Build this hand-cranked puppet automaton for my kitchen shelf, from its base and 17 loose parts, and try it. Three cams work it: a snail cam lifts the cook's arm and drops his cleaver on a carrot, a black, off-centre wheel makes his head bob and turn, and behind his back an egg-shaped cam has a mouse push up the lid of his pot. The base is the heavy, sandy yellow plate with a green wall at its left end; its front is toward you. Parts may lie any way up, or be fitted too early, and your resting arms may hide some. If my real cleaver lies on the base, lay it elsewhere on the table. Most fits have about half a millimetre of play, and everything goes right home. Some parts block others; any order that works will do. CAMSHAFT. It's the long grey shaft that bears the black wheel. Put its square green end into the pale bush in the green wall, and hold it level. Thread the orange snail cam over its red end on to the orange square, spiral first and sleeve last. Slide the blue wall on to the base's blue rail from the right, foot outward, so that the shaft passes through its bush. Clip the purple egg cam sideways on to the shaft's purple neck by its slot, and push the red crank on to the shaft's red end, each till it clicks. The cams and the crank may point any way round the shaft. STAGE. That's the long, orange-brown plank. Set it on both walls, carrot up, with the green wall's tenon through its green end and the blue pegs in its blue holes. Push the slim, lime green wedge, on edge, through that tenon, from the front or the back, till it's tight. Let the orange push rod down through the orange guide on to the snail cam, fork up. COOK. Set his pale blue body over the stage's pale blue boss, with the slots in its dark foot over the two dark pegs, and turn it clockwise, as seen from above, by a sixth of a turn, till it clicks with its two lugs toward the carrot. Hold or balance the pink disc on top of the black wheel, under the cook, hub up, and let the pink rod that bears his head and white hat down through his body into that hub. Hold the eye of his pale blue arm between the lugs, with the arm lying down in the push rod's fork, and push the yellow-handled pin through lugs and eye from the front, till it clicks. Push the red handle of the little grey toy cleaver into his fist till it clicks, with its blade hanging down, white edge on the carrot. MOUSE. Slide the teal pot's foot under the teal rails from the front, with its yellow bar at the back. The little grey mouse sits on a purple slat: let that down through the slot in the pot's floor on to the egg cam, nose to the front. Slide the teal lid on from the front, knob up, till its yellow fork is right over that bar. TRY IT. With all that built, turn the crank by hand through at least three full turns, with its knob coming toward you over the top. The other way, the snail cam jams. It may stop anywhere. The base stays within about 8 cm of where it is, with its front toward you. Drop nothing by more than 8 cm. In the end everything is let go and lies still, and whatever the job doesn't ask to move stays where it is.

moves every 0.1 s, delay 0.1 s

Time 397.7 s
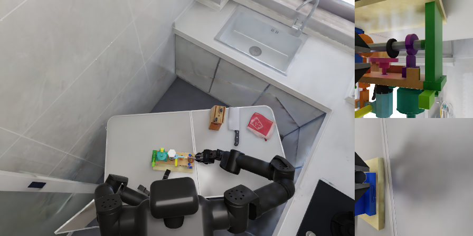C569 R527830308435576506490499400016e613731264 L482820287540502592503400501015e410767258

R498476495
R497479488
R497483483
R496490479
R496496478
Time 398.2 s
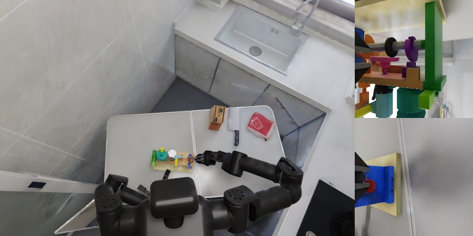C569 R526822302435576507490500401016e616726260 L482820287540502592503400501015e410767258

R497498484
R497503487
R498505490
R498506489
R498505492
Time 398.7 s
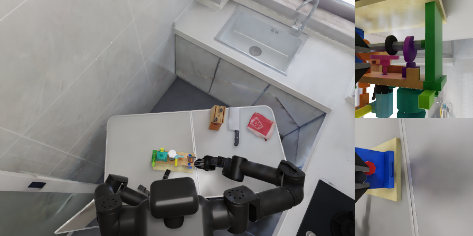C569 R525823296434575506490499401016e617725258 L482820287540502592503400501015e410767258

R499503495
R499504496
R499506496
R499507496
R499506497
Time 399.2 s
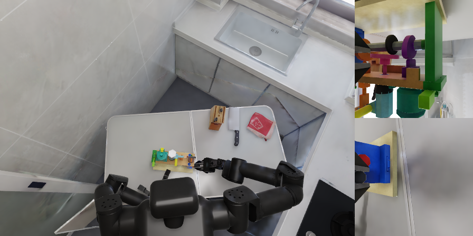C569 R525826293434575506490499401016e617726258 L482820287540502592503400501015e410767258

R499504499
hold
hold
hold
hold
